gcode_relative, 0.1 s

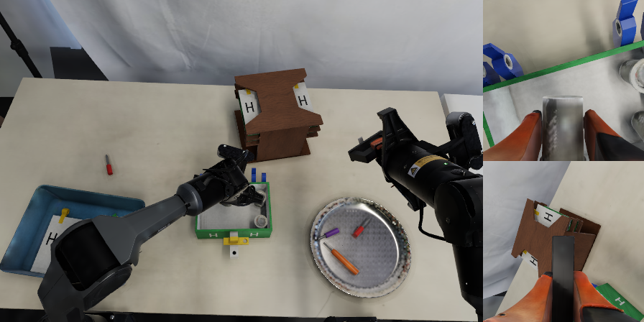R 292 -250 398, 71 6 -70, -60 -46 -65, 14. L 318 13 110, 26 3 -96, -23 -97 -10, 29. Camera 7 -12 878, 46 -1 -89, 3 -100 2

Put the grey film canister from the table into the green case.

T1 G91 G1 X0.0 Y0.0 Z0.0 A0.0 B0.0 C0.0 S0.0
T2 G91 G1 X0.6 Y0.1 Z-9.4 A0.0 B0.0 C-0.2 S0.0
